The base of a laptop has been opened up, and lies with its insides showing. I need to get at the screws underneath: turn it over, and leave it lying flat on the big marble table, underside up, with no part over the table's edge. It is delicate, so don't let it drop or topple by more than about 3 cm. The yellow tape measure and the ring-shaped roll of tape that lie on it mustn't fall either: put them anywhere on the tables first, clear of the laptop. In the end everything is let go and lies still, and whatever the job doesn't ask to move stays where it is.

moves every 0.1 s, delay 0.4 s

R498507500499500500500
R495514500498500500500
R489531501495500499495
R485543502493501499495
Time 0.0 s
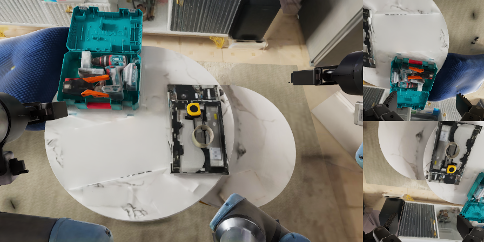C567 R581616325492587549401499485087 L439618299491588546402500481087

R480558502490501498490
R478564502489501498495
R476569502488501498490
R476570502489501499495
R476570502489501498490
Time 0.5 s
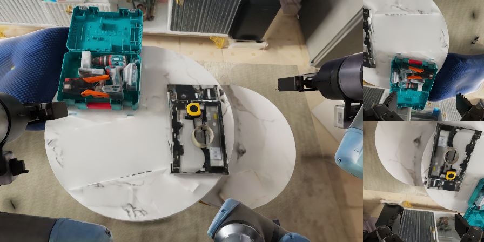C567 R576630326493591542401499485082 L439618299491588546402500481087

R476570502488501498495
R476569502488501498490
R476570502488501499495
R476569502489500498490
R476570502488501498495
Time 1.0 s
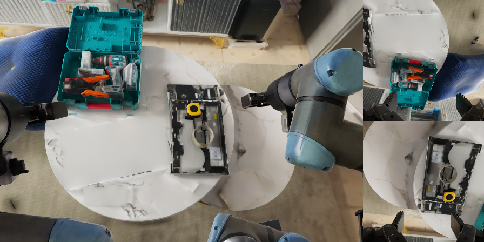C567 R564665327497597523401500487067 L439618299491588546402500481087

R478562501490501498491
R480555501491501499500
R486539500494500499495
R491528500495500499500
R496512501
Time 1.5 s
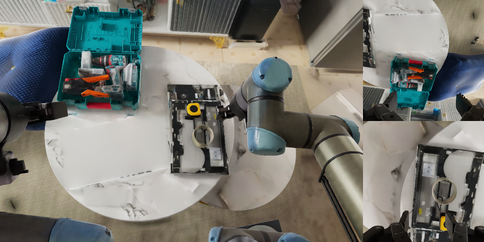C567 R554693328499600507401500488057 L439618299491588546402500481087

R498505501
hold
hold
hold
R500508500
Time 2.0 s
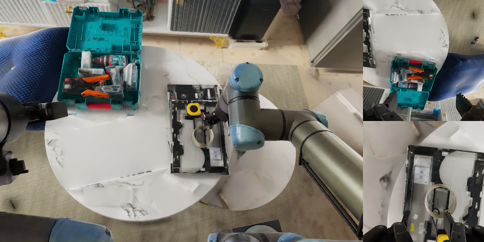C567 R550705328500600500401500488052 L439618299491588546402500481087

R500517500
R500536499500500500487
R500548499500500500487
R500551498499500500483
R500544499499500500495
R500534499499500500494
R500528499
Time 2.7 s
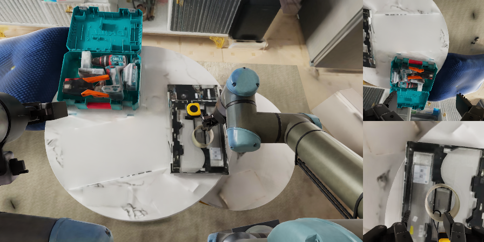C567 R550717329500600500401500488039 L439618299491588546402500481087

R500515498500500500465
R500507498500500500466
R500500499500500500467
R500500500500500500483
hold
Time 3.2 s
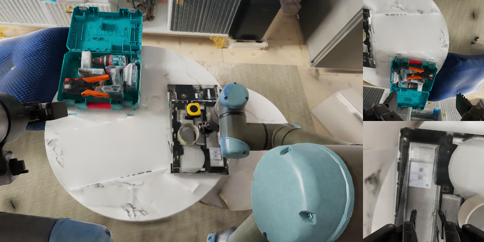C567 R550730329500600500401500488033 L439618299491588546402500481087

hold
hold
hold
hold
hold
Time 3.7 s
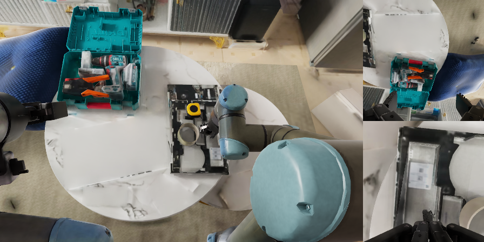C567 R550730329500600500401500488000 L439618299491588546402500481087

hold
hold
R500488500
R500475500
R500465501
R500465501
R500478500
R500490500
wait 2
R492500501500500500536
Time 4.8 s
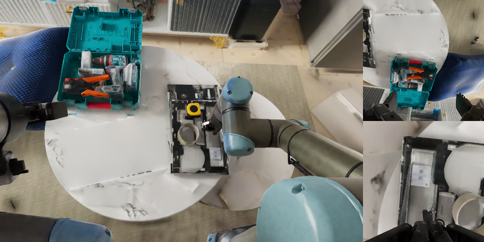C567 R550718329500600500401500488000 L439618299491588546402500481087

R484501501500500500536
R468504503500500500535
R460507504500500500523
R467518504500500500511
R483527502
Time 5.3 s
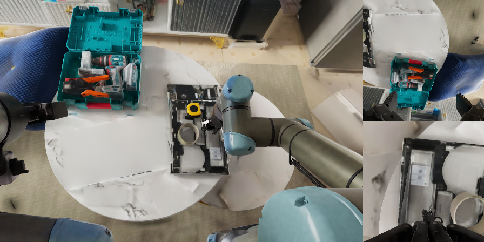C567 R546718329500600500401500488019 L439618299491588546402500481087

R496530500
R498526499
R500515499500500500464
R500507499500500500464
R500500500500500500464
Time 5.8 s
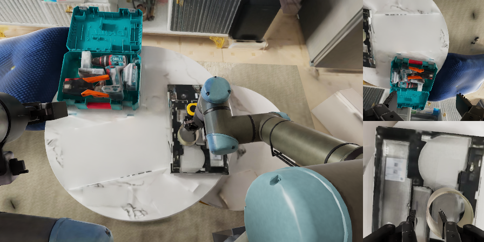C567 R536726330500600500401500488036 L439618299491588546402500481087

R500500500500500500480
R500500500500500500495
R500500500500500500495
R500500500500500500495
hold
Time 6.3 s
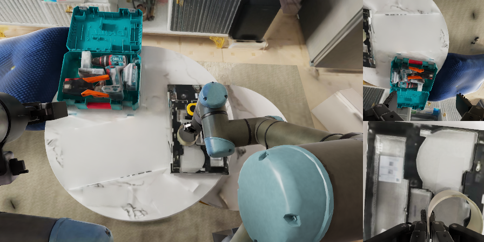C567 R536730330500600500401500489005 L439618299491588546402500481087

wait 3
R500488500
R500475500
R500465501
R500465501
R500478501
R500490501
hold
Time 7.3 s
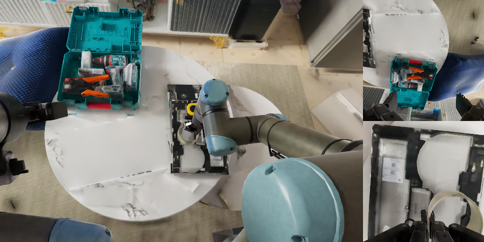C567 R536723330500600500401500488005 L439618299491588546402500481087

hold
R501499509
R501497517
R502496535
R503496548
R504499565
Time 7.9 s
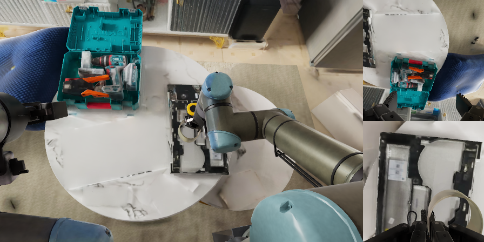C567 R536718330500600500401500489005 L439618299491588546402500481087

R505502572
R505504577
R505504576
R505504576
R505504576
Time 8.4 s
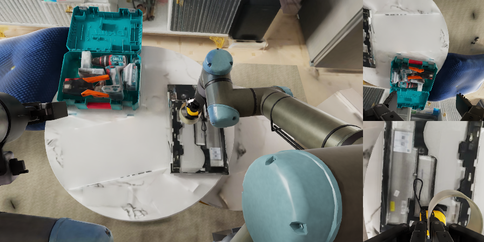C567 R537716354500600500401500489005 L439618299491588546402500481087

R505505576
R505506575
R504525556
R503543537
R501547514
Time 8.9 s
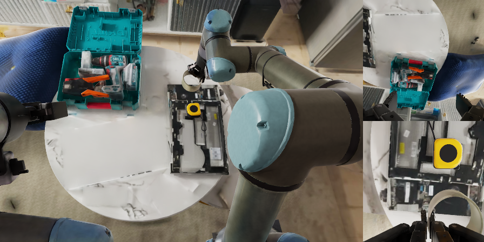C567 R540718389500600500401500489005 L439618299491588546402500481087

R501536507
R500523500
R500518499
R500509499499500500527
R500505499499500500527
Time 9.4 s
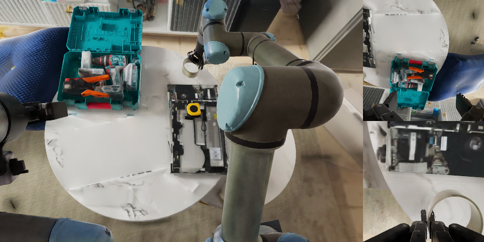C567 R541732406500600500401500489005 L439618299491588546402500481087

R500502499500500500527
R500501500500500500515
hold
hold
hold
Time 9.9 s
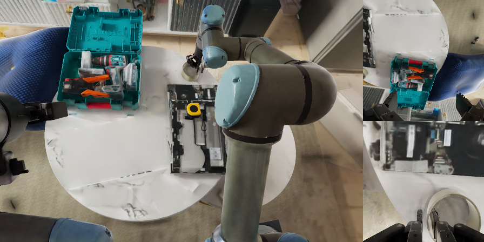C567 R541736406500600500401500489028 L439618299491588546402500481087

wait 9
R500493500
R500485500
R500467497
R499454495
R496452474501500500514
R492459454500499500514
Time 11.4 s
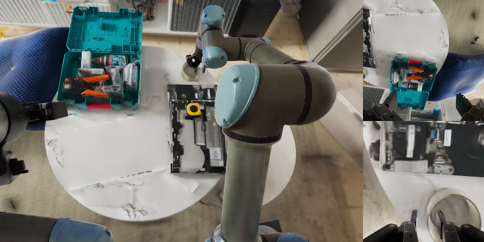C567 R541735405500600499401500489031 L439618299491588546402500481087

R489467437500499500528
R488472435501498500516
R488476432501499500528
R488477432501498500516
R490479439500499500524
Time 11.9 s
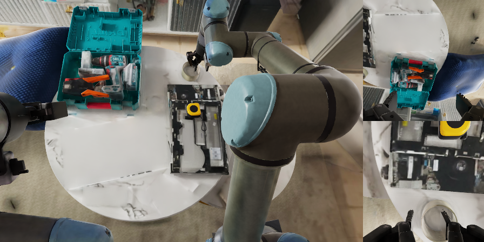C567 R538716388500600499401500488051 L439618299491588546402500481087

R491481446500499500512
R494486463500500500514
R495490473500499500505
R498495489
R499497495
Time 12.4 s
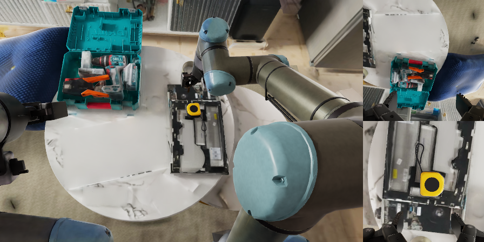C567 R534708362500600499401500486083 L439618299491588546402500481087

hold
hold
hold
hold
hold
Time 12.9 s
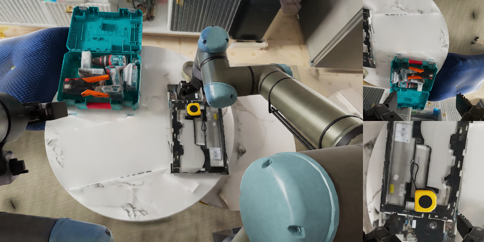C567 R532706355500600499401500485087 L439618299491588546402500481087

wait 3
R500508500
R500517500
R500536499500500500492
R501549498500500500492
R501553498500500500489
R501547498
R501536499500500500495
R501529499
R500515500500500500460
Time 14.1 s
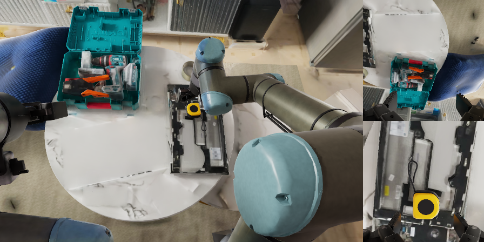C567 R532723355500600500401500485078 L439618299491588546402500481087

R500507499499500500460
R500501499500500500460
R500501500500500500460
R500500501500500500460
R500500500500500500460
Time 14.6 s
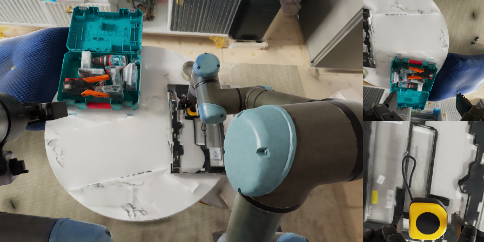C567 R533732355500600500401500485055 L439618299491588546402500481087

R500501500500500500460
hold
hold
hold
hold
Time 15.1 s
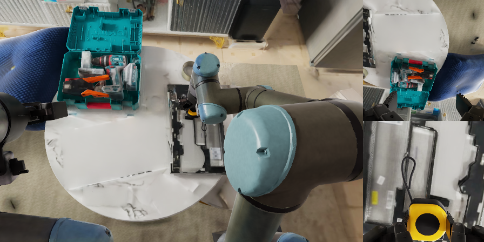C567 R533732355500600500401500485052 L439618299491588546402500481087

R500492500
R500483500
R500475501
R500474501
R500483501
R500492501
hold
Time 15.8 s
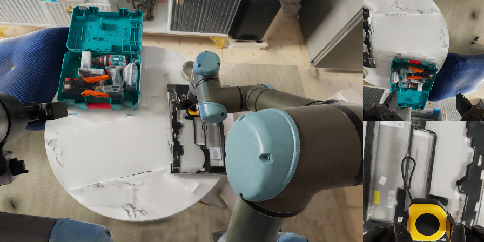C567 R533726354500600500401500485052 L439618299491588546402500481087

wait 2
R497498507
R495497514
R488497528
R484497537
R478499552499503500490
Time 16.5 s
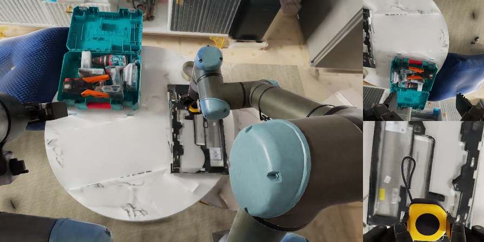C567 R532723356500600500401500485052 L439618299491588546402500481087

R476502559499506500490
R473505565500508500490
R473506563500508500490
R473506563500508500490
R473505564499508500490
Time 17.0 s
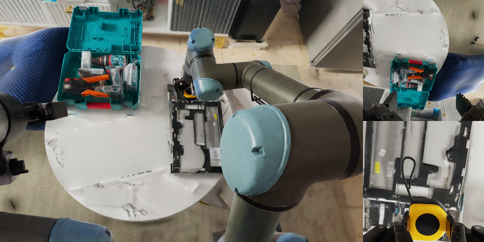C567 R525722375500600500401500488052 L439618299491588546402500481087

R473505564499507500490
R473506563499507500490
R479520548500506500490
R485534532500504500490
R494537512
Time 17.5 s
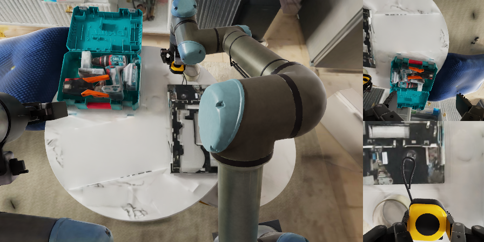C567 R513723405500600500400500500052 L439618299491588546402500481087

R497529505
R500521499
R500518498
R500510498499500500518
R500506498499500500518
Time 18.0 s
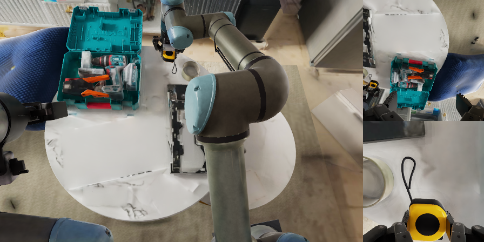C567 R508735420500600500400500506052 L439618299491588546402500481087

R500503498499500500518
R500502499500500500514
R500502499
R500502499
hold
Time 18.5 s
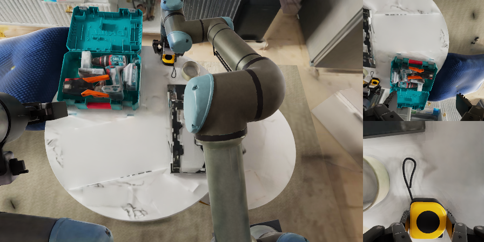C567 R508738419500600500400500506068 L439618299491588546402500481087

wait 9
R500493500
R500485500
R500466496
R499452494
R499456477502488501495
R498469464503475502495
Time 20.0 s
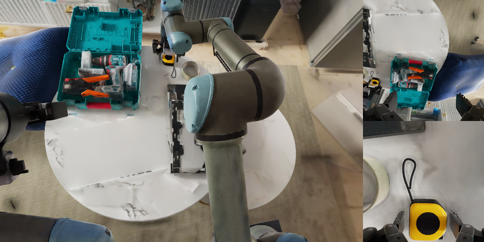C567 R508736419500600499400500506070 L439618299491588546402500481087

R498481449504465504490
R498485446504464504494
R498488441504464504489
R498488442504464503494
R498488442504464504489
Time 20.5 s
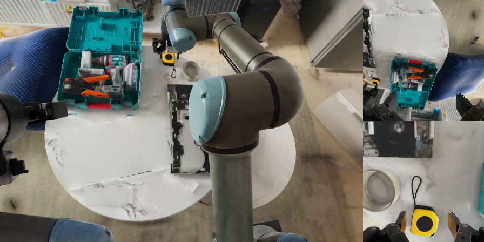C567 R507722404497600502403497475062 L439618299491588546402500481087

R498488442504464504495
R497488442504464504490
R498489442504464504495
R498489441504464504489
R498489441504464504494
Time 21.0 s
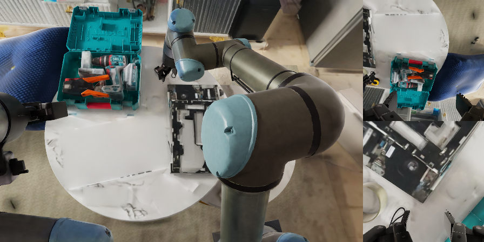C567 R506718380490599504429495430049 L439618299491588546402500481087

R498490442504464504489
R499492443504464504495
R503503450503473503494
R505513457503482502500
R506519472501493501500
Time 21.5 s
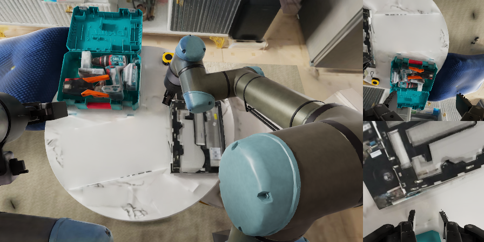C567 R505714349481598500484497401035 L439618299491588546402500481087

R506516482
R503508494
R502504497
hold
hold
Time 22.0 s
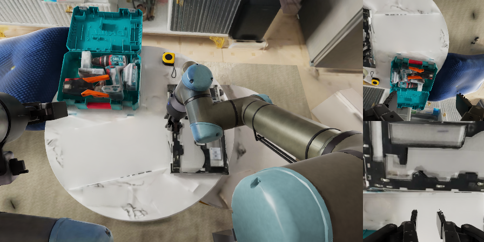C567 R507719334479598499505500400032 L439618299491588546402500481087

R498506500
R496512500
R493525499
R491532499
R491536499
R492533499
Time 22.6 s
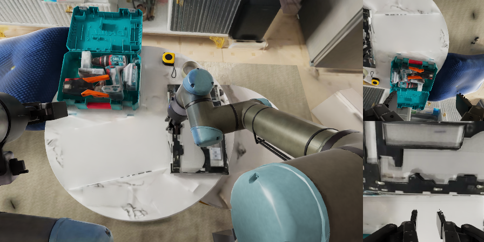C567 R506723334479598499505500400032 L439618299491588546402500481087

R500523500
R506515500
R517505501
R523502502
R530498502
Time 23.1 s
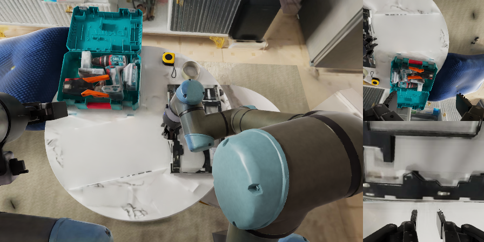C567 R504736333479598499505500400032 L439618299491588546402500481087

R531497503
R533497502
R533497503
R533497503
R533497503
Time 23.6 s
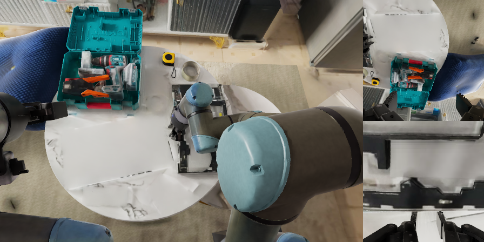C567 R515737334479598499505500400032 L439618299491588546402500481087

R528498502
R523498502
R512498501
R505498501
hold
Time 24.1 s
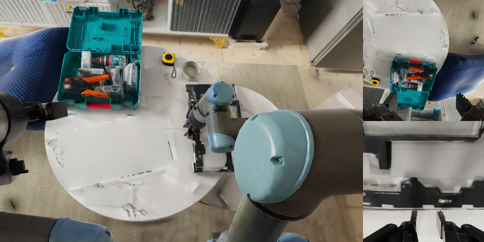C567 R529737334479598499505500400032 L439618299491588546402500481087

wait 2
R501491501
R501483501
R508467502499502501500
R515458502498504502500
R529465504489515508500
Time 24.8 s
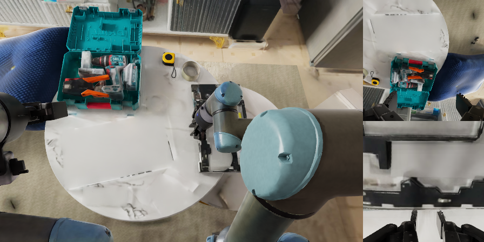C567 R532736334479598498505499400032 L439618299491588546402500481087

R539480504481525514500
R549493506475532518506
R551496505475532518506
R552497506475531518509
R552497506475532518500
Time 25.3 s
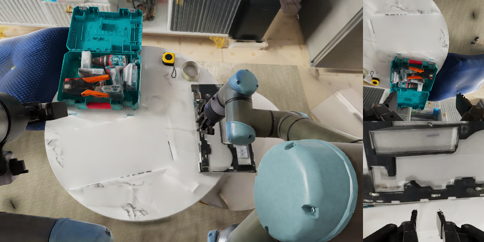C567 R543722335466593488485483403032 L439618299491588546402500481087

R553497506475532518505
R553497506474532518500
R554497507475532519506
R553498507475532519500
R553508506474529519511
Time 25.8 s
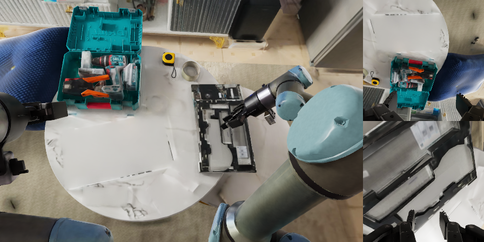C567 R564720337436574481456443431041 L439618299491588546402500481087

R551518506473525520508
R538536504479516519512
R524547502485509517506
R509543500493502512505
R504532501497501508500
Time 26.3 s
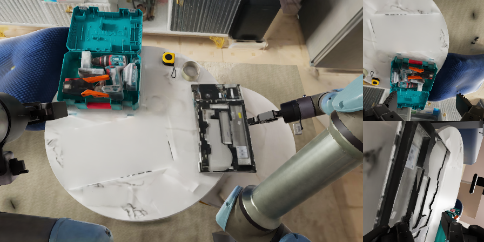C567 R590724340409541494460409488054 L439618299491588546402500481087

R500514501500500503500
R500507500
hold
hold
hold
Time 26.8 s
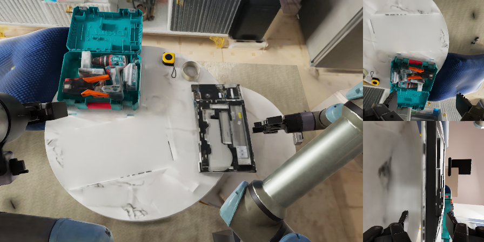C567 R594738340404526495474403499059 L439618299491588546402500481087

hold
R496499501500499503500
R492499503500498505500
R483499503499498509500
R477499501499498511500
R472498499499499514495
R471498499499500514495
R476499499499500511494
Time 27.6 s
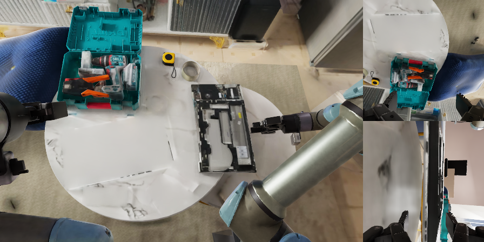C567 R590738340402519493481402499059 L439618299491588546402500481087

R481499499499500508500
R490500499500500505460
R495500500500500502460
R500501501500500500460
R500501501500500500463
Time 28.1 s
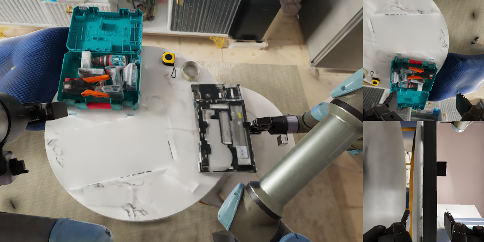C567 R580737340400502492498400500053 L439618299491588546402500481087

R500500500500500500473
R500500500500500500473
R500500500500500500473
hold
hold
